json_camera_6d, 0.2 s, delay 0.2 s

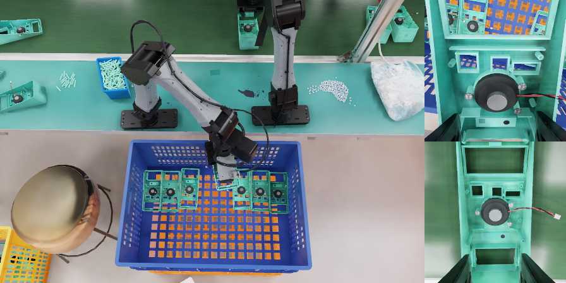R 140 -474 1259, 2 35 94, 100 -4 -1, 39. L 36 54 1073, 4 39 92, -98 20 -4, 58. Camera 1057, -2 -40 -92
{"right": {"position": [0.140, -0.474, 1.259], "rotation": [-0.031, -0.936, 0.352, 0.999, -0.038, -0.012], "gripper": 0.039}, "left": {"position": [0.036, 0.054, 1.073], "rotation": [0.204, 0.900, -0.386, -0.978, 0.204, -0.042], "gripper": 0.058}}

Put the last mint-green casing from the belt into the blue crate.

{"right": {"position": [0.140, -0.474, 1.259], "rotation": [-0.032, -0.935, 0.352, 0.999, -0.038, -0.012], "gripper": 0.038}, "left": {"position": [0.032, 0.126, 1.206], "rotation": [0.011, 0.937, -0.349, -1.000, 0.015, 0.009], "gripper": 0.070}}
